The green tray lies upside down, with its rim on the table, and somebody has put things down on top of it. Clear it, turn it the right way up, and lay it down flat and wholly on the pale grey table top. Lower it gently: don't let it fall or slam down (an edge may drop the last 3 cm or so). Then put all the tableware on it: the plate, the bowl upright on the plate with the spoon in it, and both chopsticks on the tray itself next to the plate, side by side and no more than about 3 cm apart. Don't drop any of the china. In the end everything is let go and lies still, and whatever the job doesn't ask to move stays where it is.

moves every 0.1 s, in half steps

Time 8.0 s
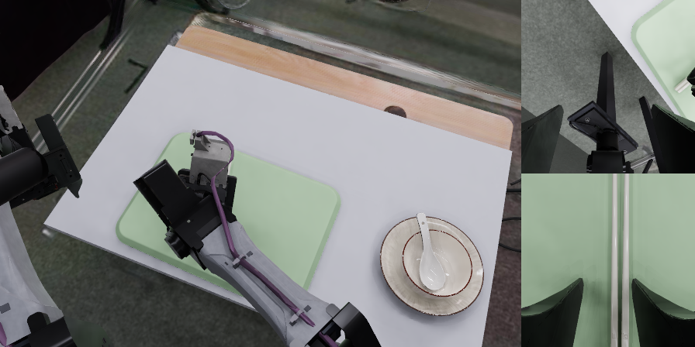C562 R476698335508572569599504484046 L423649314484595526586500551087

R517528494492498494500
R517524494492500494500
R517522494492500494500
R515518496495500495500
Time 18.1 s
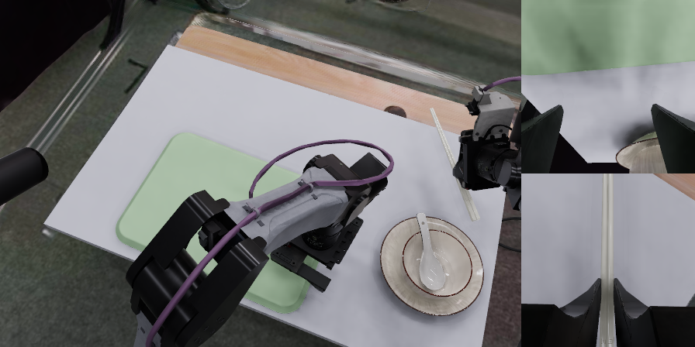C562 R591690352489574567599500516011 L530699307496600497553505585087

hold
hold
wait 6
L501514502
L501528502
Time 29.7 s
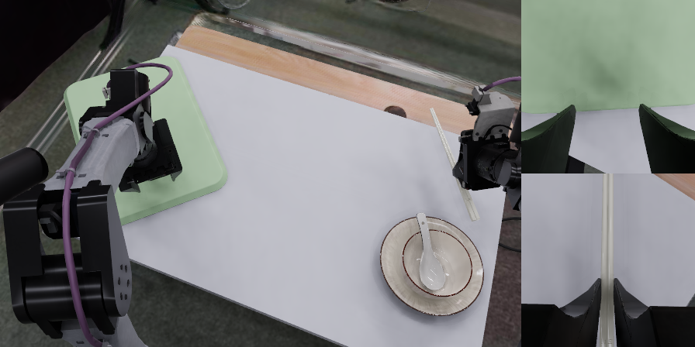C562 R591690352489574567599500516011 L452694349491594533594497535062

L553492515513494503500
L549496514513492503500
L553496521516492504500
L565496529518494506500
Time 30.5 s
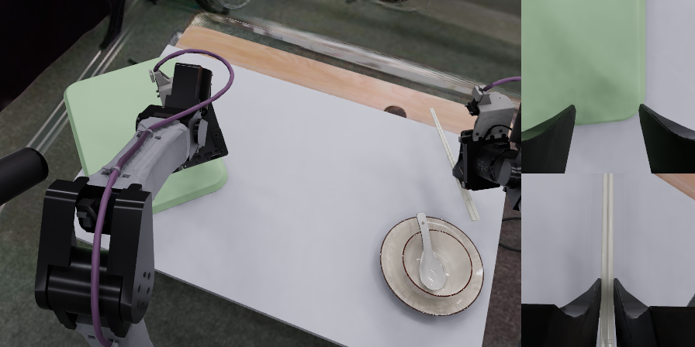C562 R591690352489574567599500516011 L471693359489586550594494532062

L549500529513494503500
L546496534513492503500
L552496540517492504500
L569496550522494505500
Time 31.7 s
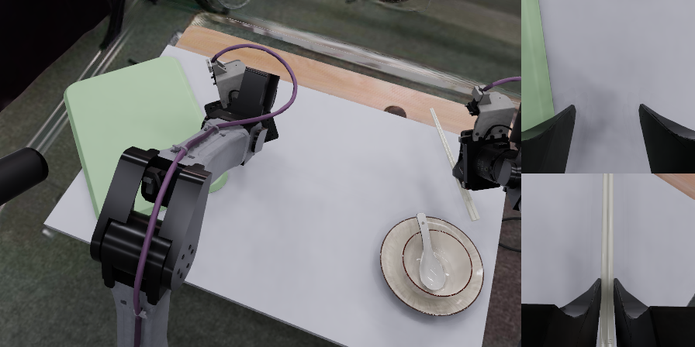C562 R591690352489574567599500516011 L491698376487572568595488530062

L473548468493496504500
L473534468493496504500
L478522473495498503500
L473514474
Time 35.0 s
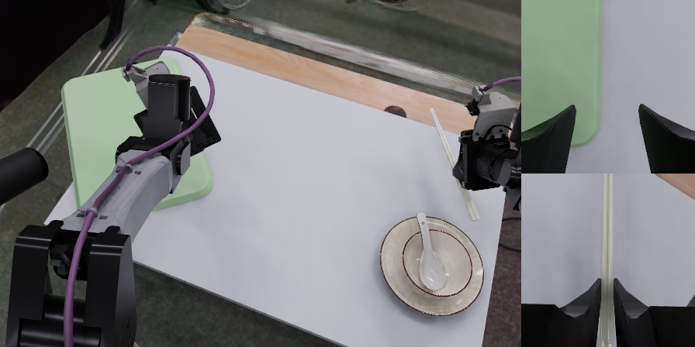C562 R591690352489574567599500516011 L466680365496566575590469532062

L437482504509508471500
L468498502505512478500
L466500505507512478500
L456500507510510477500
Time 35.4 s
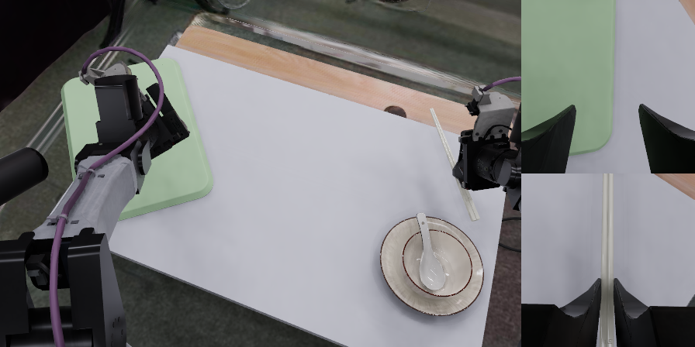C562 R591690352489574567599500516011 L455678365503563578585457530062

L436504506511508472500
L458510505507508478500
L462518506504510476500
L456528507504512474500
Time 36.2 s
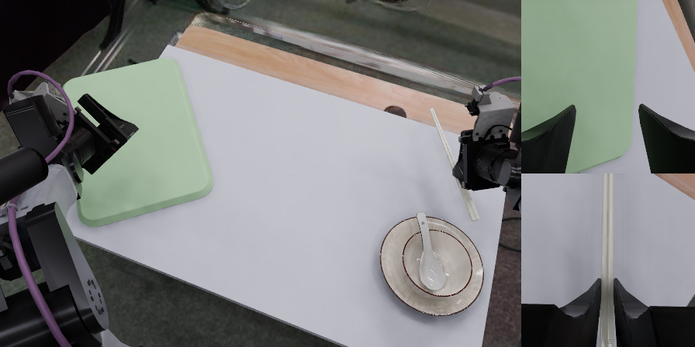C562 R591690352489574567599500516011 L434681365516554583572437527062

L428498525515508471500
L447500520510506477500
L452500521510508475500
L444494525514508474500
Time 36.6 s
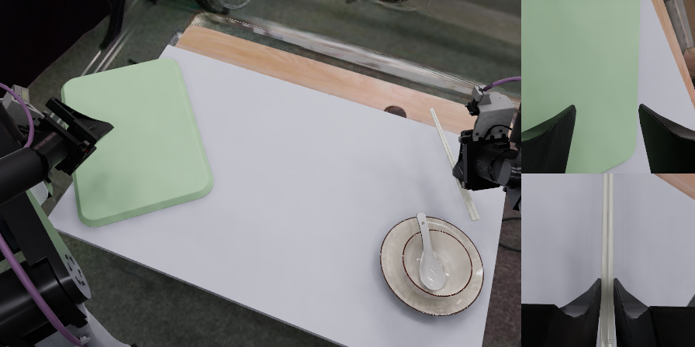C562 R591690352489574567599500516011 L423682366521548585565428524062

L424498524515506469500
L444502516510504475500
L448504515511506472500
L443502519513506472500
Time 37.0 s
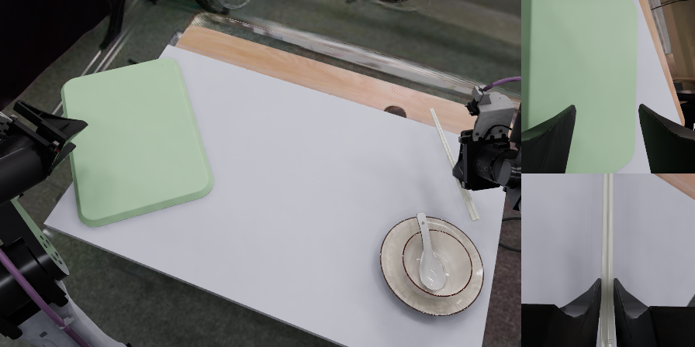C562 R591690352489574567599500516011 L412682367525541588556420521062

L425506521515504469500
L443510513509504473500
L449518511509506473500
L446524516511506472500
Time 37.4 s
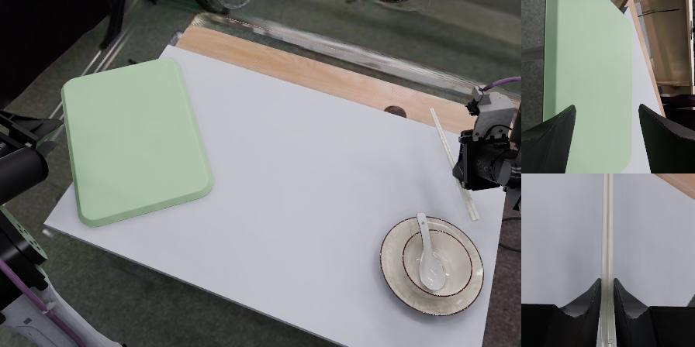C562 R591690352489574567599500516011 L400684369528532590547413516062

L432534516511506470500
L438558508508504467500
L448570507508504469500
L473560507505506472500
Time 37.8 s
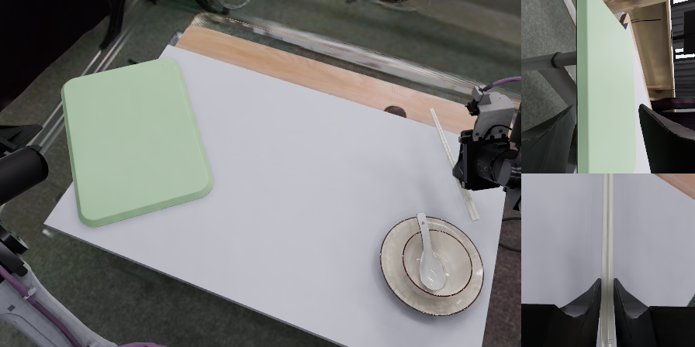C562 R591690352489574567599500516011 L389692370530524592537408512062

L494556508503506472500
L504548509506506474500
L515548511504506474500
L527558509499506471500
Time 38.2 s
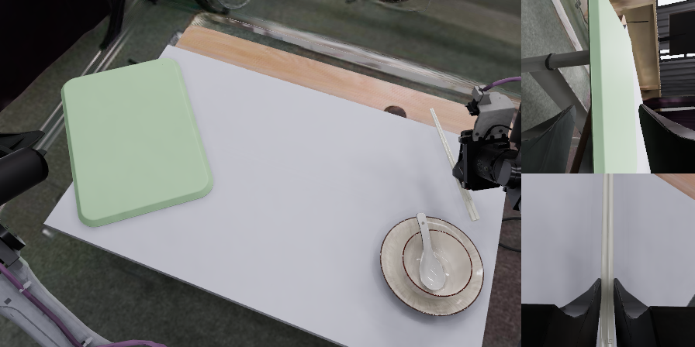C562 R591690352489574567599500516011 L389697371532517593531405507062

L547552515498506476500
L559548514494504479500
L570548515493506479500
L564548516491504482500
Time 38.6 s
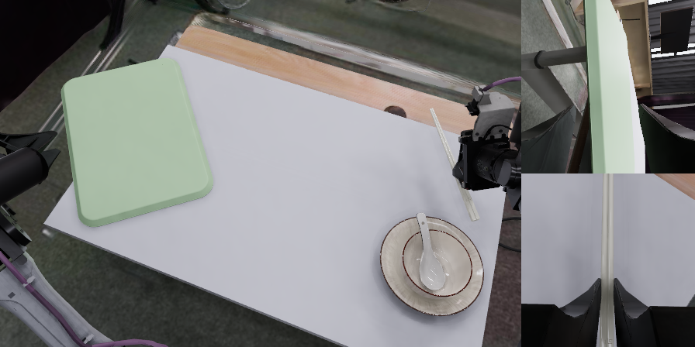C562 R591690352489574567599500516011 L395699373535513593527404503062

L549544514492500486500
L539546508490498486500
L533544508491500488500
L531540508491500490500
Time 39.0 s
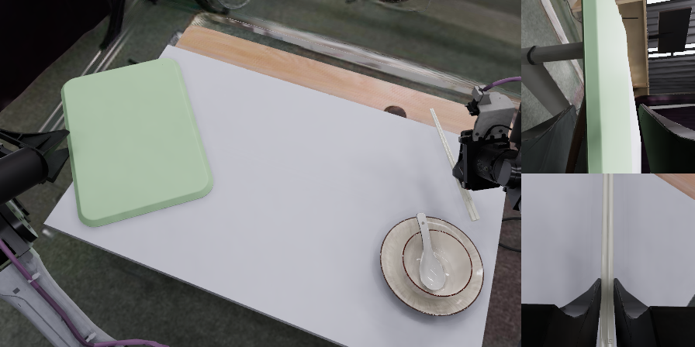C562 R591690352489574567599500516011 L400701375535513593524403505062

L529538509494500491500
L531538507494500491500
L531536508494500493500
L526536506494500491500
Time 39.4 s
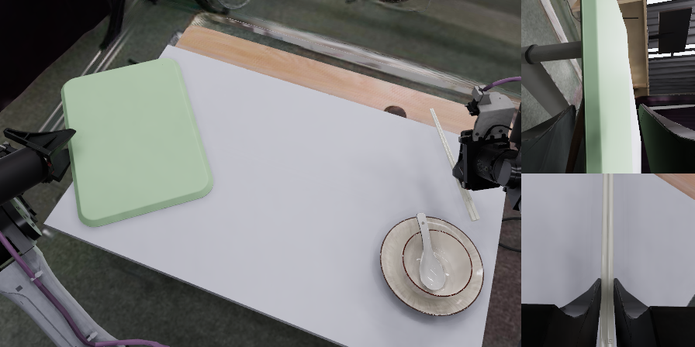C562 R591690352489574567599500516011 L403702376534513593524403505062

L520534505494500493500
L515532502494500493500
L513532501494502493500
L515532500494502493500
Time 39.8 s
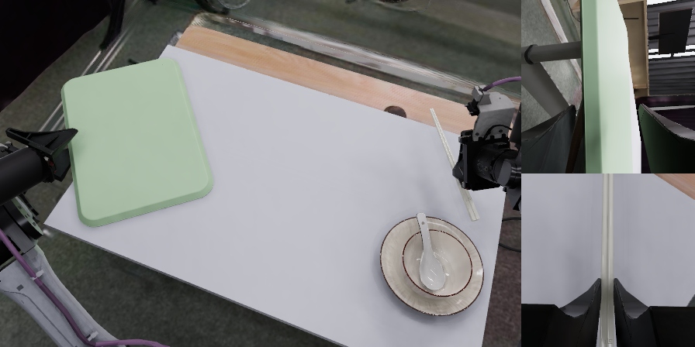C562 R591690352489574567599500516011 L403702376534513593524403505062

L515530502494502493500
L513528501494502493500
L509522502497500495500
L502510501
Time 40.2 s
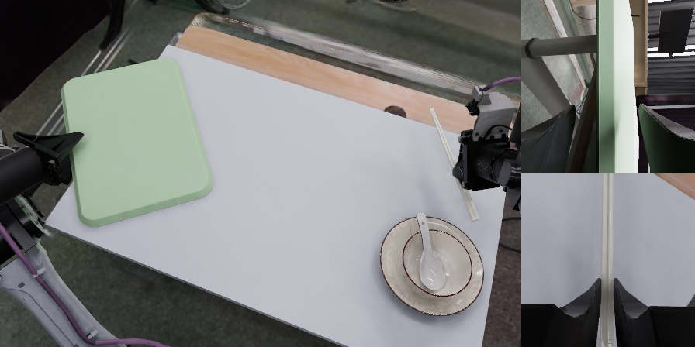C562 R591690352489574567599500516011 L405706376535515592521402508062

hold
hold
hold
L500494500501500502460
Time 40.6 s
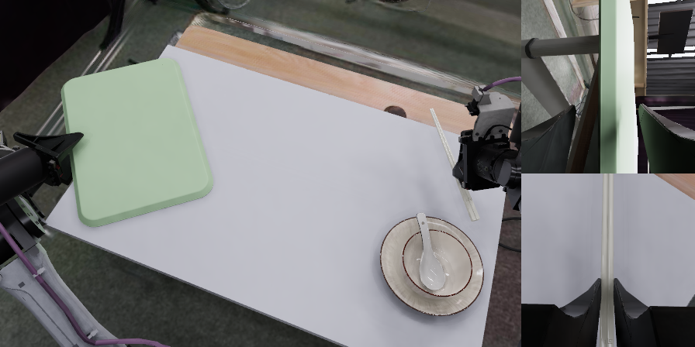C562 R591690352489574567599500516011 L405706376535515593520402508053

L500492500501500502460
L500492500501500502460
L500494500501500502476
L500498500501500504481
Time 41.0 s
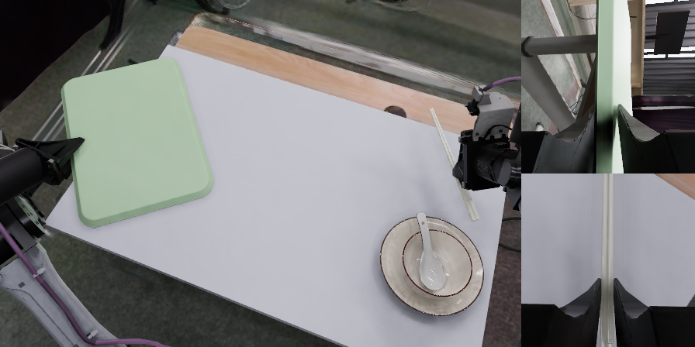C562 R591690352489574567599500516011 L405705376535514592518402508020

L498498501502500506481
L498500501502500508481
L505452503501500512490
L513406503499500519490
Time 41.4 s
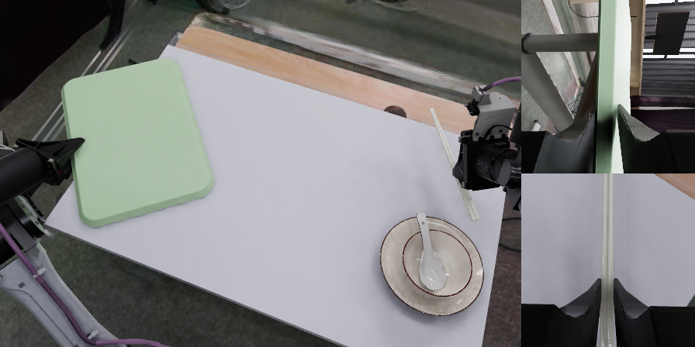C562 R591690352489574567599500516011 L406704376535517592517402511019

L524362506501502527490
L532336510506506531490
L542336512507506533484
L546348511505506534488
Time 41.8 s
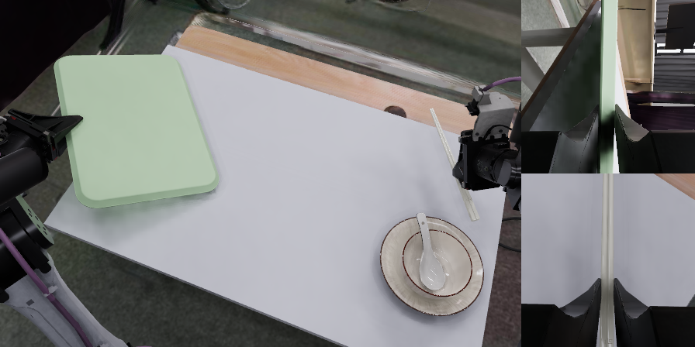C562 R591690352489574567599500516011 L412684377536525590527405516013

L551352507504508540488
L558342508506510548488
L559346512509512558490
L557354512512512561490
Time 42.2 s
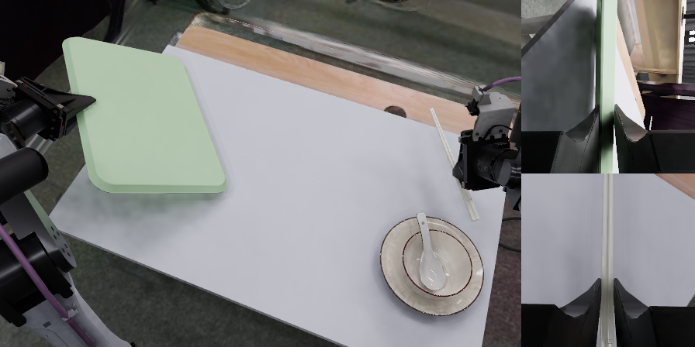C562 R591690352489574567599500516011 L423668376536539584545413521012

L554370509512512563490
L553380505510510562490
L554390501510510562490
L558396500512510563490
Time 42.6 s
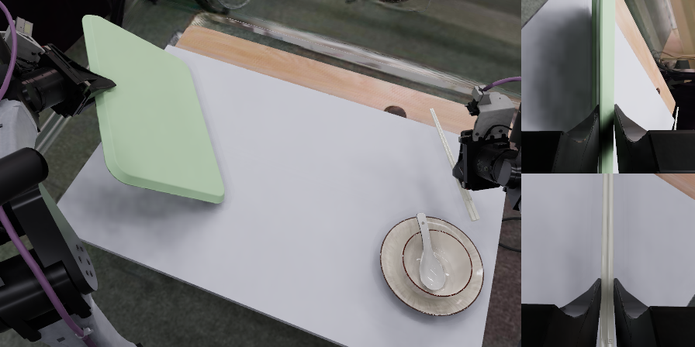C562 R591690352489574567599500516011 L435658376532552579566428521012

L533412502515506550490
L534418497515506550490
L542424493512506553490
L531428494512506545490
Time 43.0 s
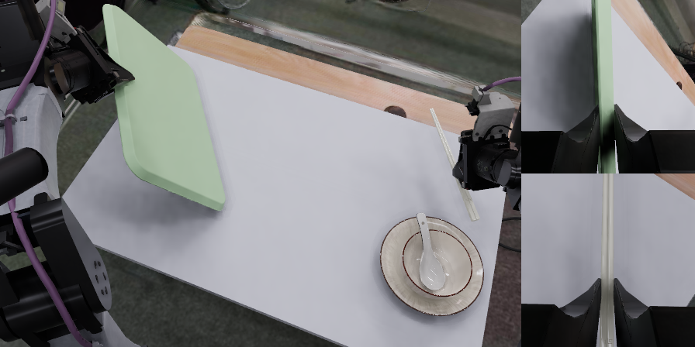C562 R591690352489574567599500516011 L445652376525559577581443517012

L541430491513508548490
L546438486511506551490
L532442488511504543490
L539448484510506547490
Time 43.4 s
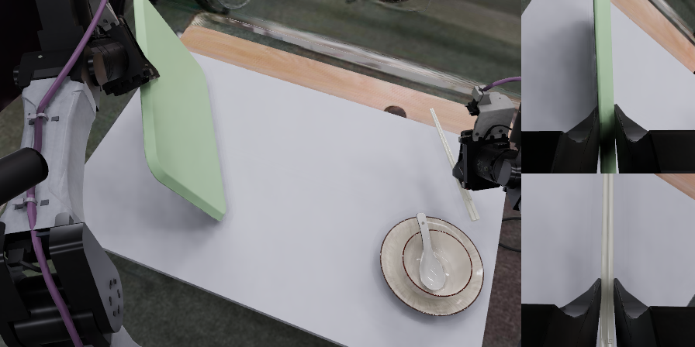C562 R591690352489574567599500516011 L456648374519563575590458512012

L541454483511506549490
L527456485510504545490
L536464478508506547490
L537470476507502552490
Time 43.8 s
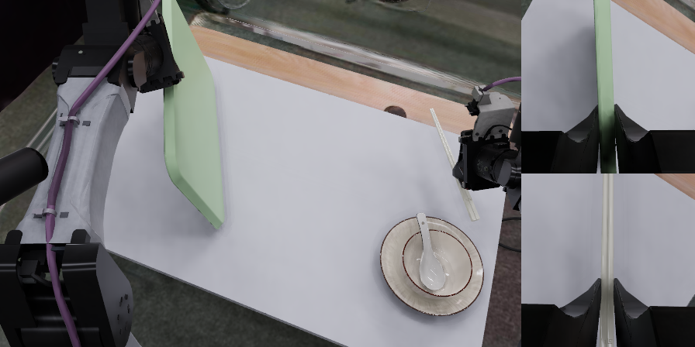C562 R591690352489574567599500516011 L466646372511565575597476507013

L523474477507500544490
L526482475506500546490
L532490471504500548490
L512492474502496541490
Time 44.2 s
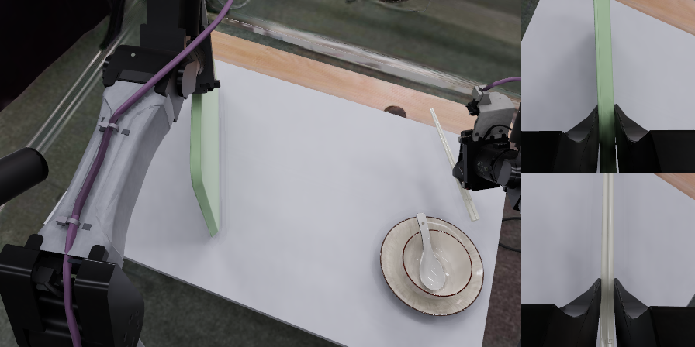C562 R591690352489574567599500516011 L477645370502565576600496500013

L519500470501498545490
L526508466502496547490
L510504475504492538490
L516512475504494540490
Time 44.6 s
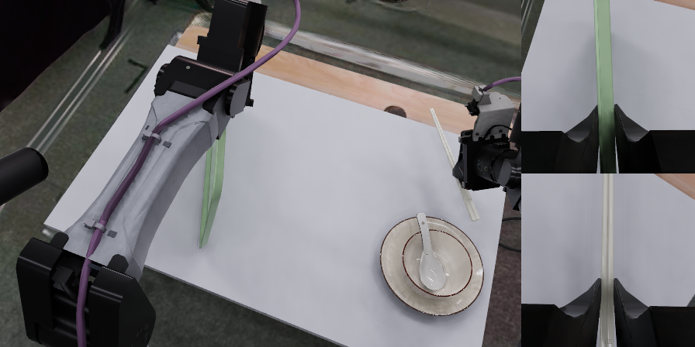C562 R591690352489574567599500516011 L486647365493564576599516496013

L523520477505494542490
L508516483503490536490
L520524489504492538490
L526532489506492540490
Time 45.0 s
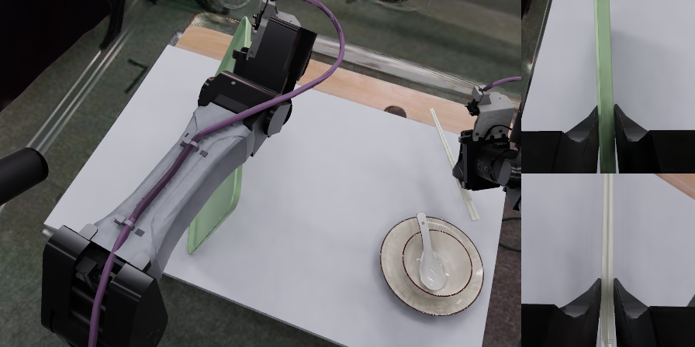C562 R591690352489574567599500516011 L493652362483562577594534494013

L513528493505490536490
L519538493505490536490
L520544497508490537490
L516544498507488535490
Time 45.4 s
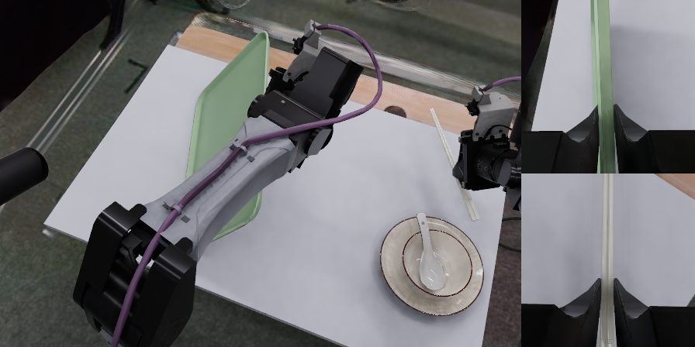C562 R591690352489574567599500516011 L500660361473557577586551493012

L518552497507490533490
L518554499508490531490
L519560501508488531490
L506540500508490523490
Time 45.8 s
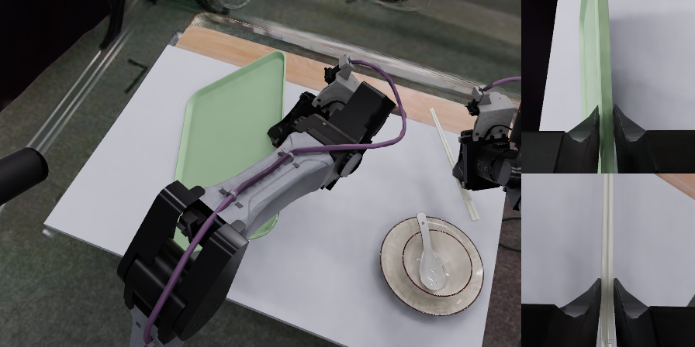C562 R591690352489574567599500516011 L507672360464553577576564492011

L509538502510490514490
L514536505512490507490
L516542504510490508490
L521556503510490506491
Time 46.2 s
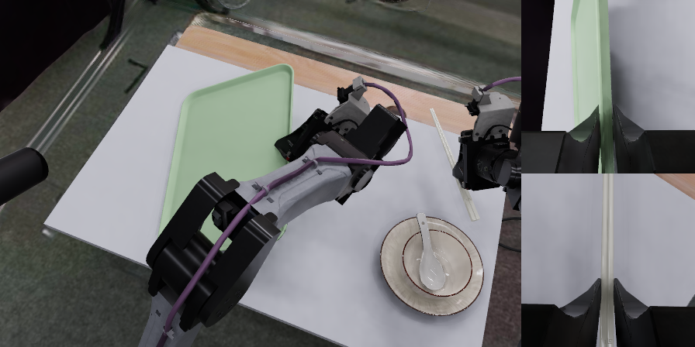C562 R591690352489574567599500516011 L510680359459548577570571493011

L526564506510490497491
L527558508510490489491
L527562509508492482491
L530560511509492473490
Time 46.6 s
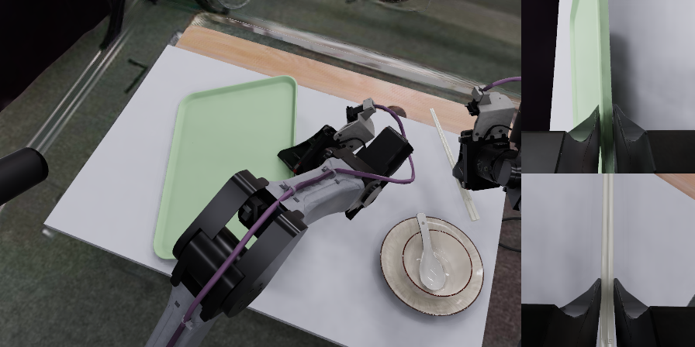C562 R591690352489574567599500516011 L511687359453542578561579494011

L532564512508492469490
L531566508506492467490
L529560507504494468490
L527556508504494466490
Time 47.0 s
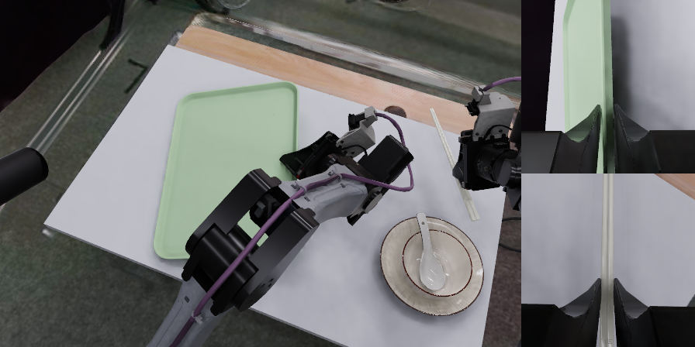C562 R591690352489574567599500516011 L512692359452540578559580495013

L525552508504494466490
L524552506503494464490
L524554506503494464490
L524556504503494464490
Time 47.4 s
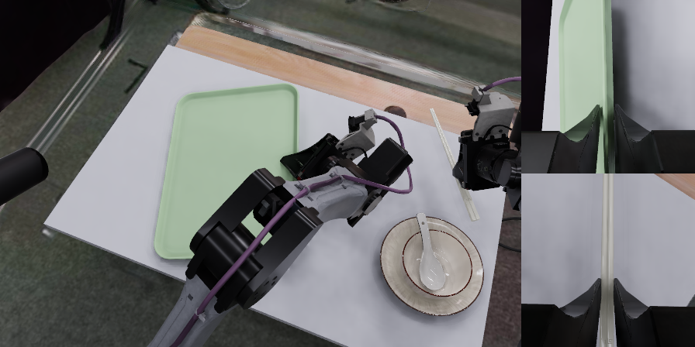C562 R591690352489574567599500516011 L513694360452539579560580496014

L524558504501494465490
L521554503502494467490
L521550503501494465490
L521544501501494465490
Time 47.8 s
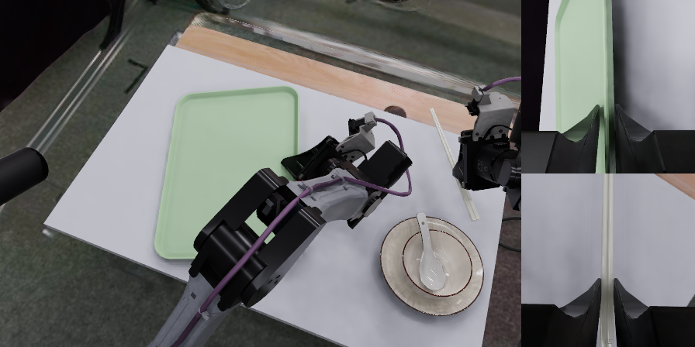C562 R591690352489574567599500516011 L513696360452539579560580496015

L519542501501494465490
L519542503501494465490
L519542501501494465490
L521540501502494467490
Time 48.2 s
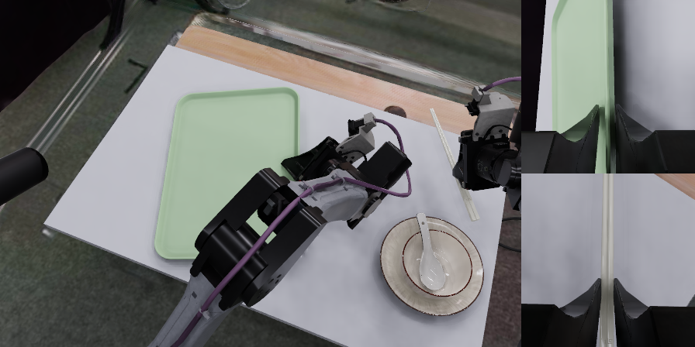C562 R591690352489574567599500516011 L514698360453540579561579496016

L522532498502496468490
L518524499501496473490
L515514500501496479490
L510508499502496485490
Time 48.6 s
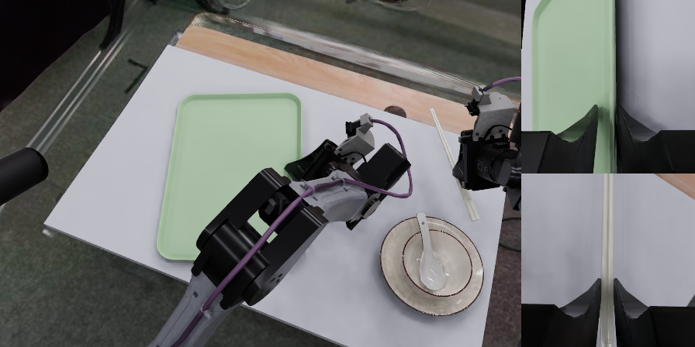C562 R591690352489574567599500516011 L516702359456545578569572497018

L506502500502498491490
L502496501
L501496502
L501496502
L501496502502500499514
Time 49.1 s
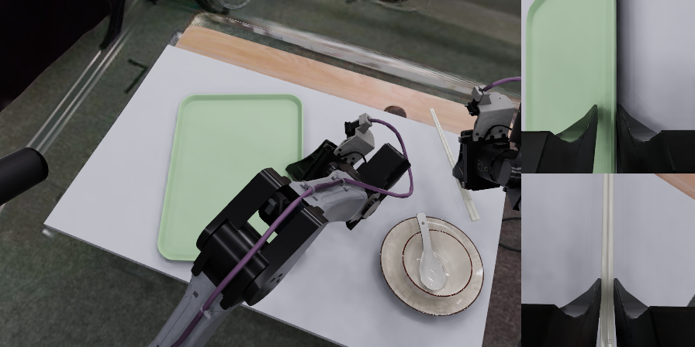C562 R591690352489574567599500516011 L516702359457546578571570498019

L501494502502498499512
L500496500500500500510
L495502497494504508500
L493502496491506513500
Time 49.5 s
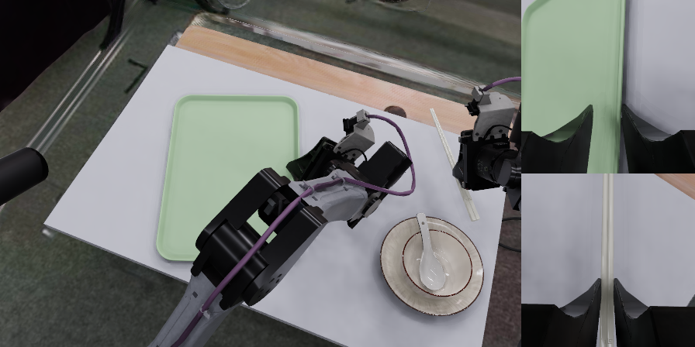C562 R591690352489574567599500516011 L517701360457545579575566504028

L493502496491506513500
L493502496491506515500
L493502496489508515500
L493502496489508515500
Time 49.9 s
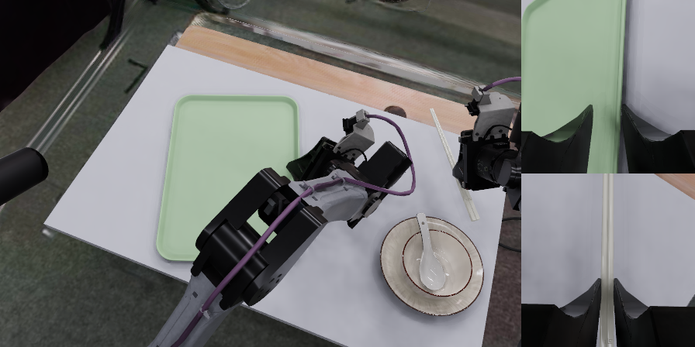C562 R591690352489574567599500516011 L517701360457545579576565504028

L493502496489508515500
L493502496489508515500
L493502496489508515500
L493502496489508515500
L493502496489508515500
L517496479488508503500
L542490464487508489500
L542488464488508487500
L539482467491512490500
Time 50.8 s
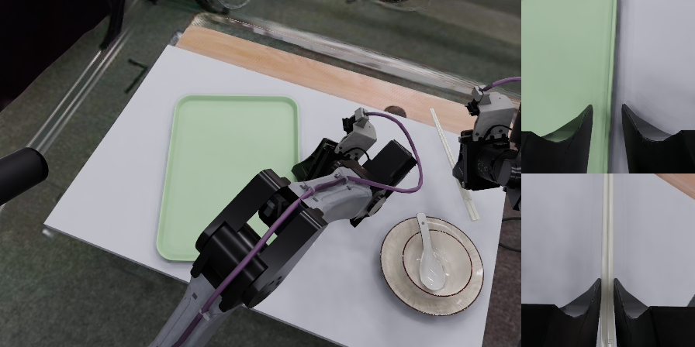C562 R591690352489574567599500516011 L521702358461550577582557505028

L528474472491512496500
L507446469491512496500
L495416466494510491500
L487390464497510490500
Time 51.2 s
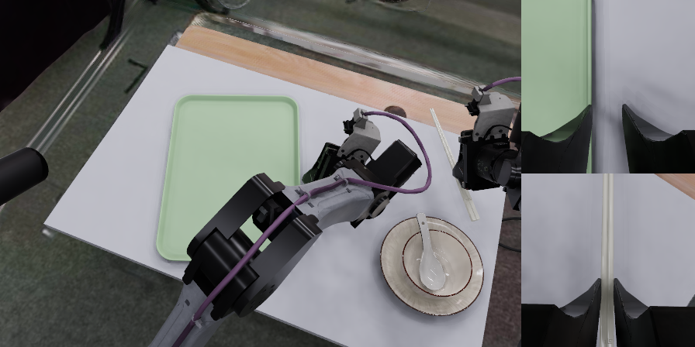C562 R591690352489574567599500516011 L525701353472562573590543498029

L466376474502506493500
L448374482508504498500
R475496515500502500490 L420394486505500505500
R450490530500504500490 L396416488504498514500
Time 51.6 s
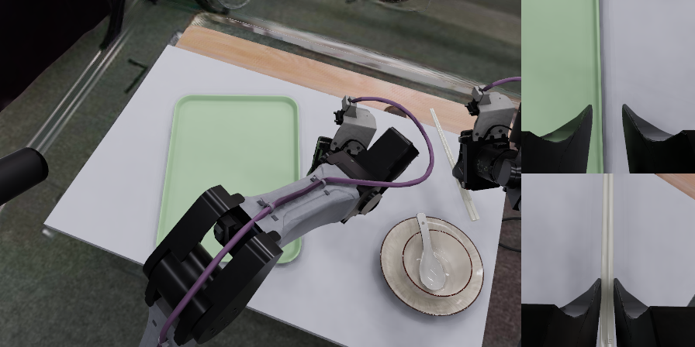C562 R590690352489574566599500516011 L524689347483568571596527497029

R431486545500506500490 L378428492503496518500
R437486543502506499490 L396436496504498522500
R437486537502508499490 L397432494504498522500
R440488532500512500490 L392432491504500522500
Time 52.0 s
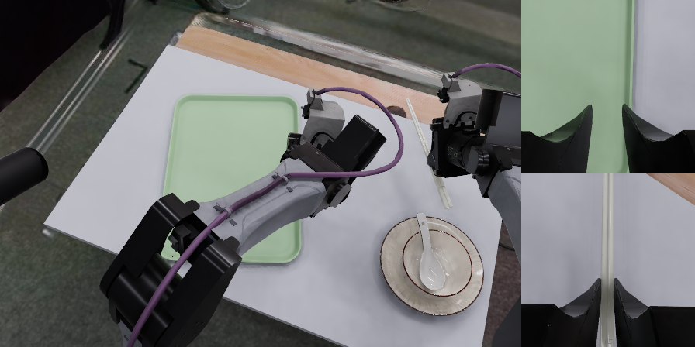C562 R579689358489574566599500516011 L513685345484573567598521500029

R431486536500514500490 L378432490501498520500
R440488532502512499490 L393434495504500522500
R436490525502510499490 L395438494504502524500
R435492521500512500490 L391442487502504524500
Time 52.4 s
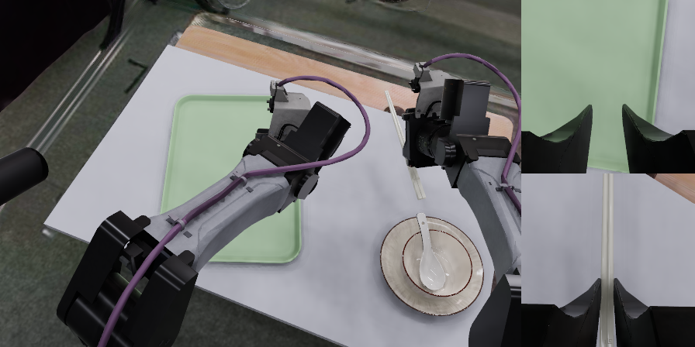C562 R567688362490574566599501514011 L503681344485576563599515505029

R427492521502514499490 L376440483498502525500
R437494518502512499490 L392442489501504527500
R435496513502512499490 L394444488503506526500
R435494511502512499490 L388450483498506525500
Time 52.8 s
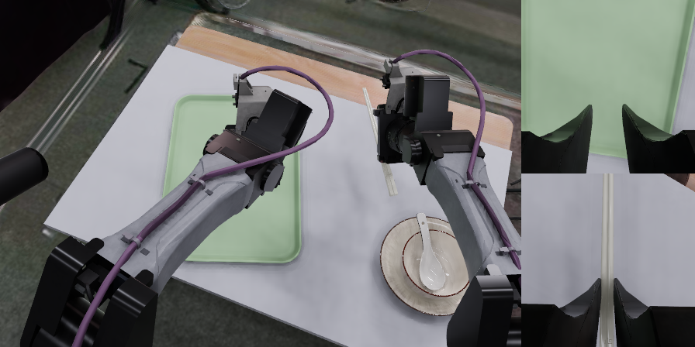C562 R555688363492574566599501512011 L492676342487579560599510509029

R424494509502514499490 L375448479496504526500
R436494508502512499490 L395450484501508527500
R433496505502512499490 L398452481499510527500
R435498502502514499490 L390456475494508526500
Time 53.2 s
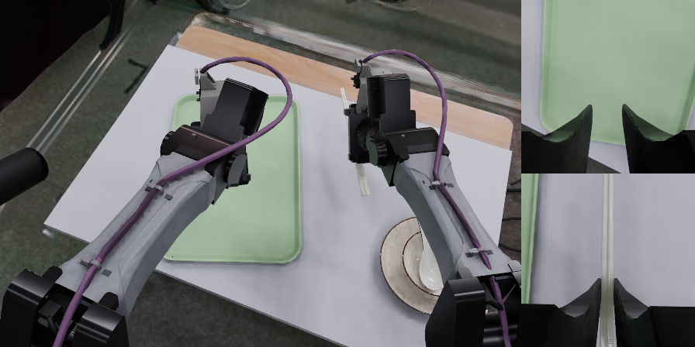C562 R543688363493575566600501509011 L481672340488582557599505513029

R426498503502514499490 L376452474494506524500
R437496504502512499490 L396454480498508525500
R435498498504512499490 L400452480498512525500
R436500492504514499490 L395450478496512526500
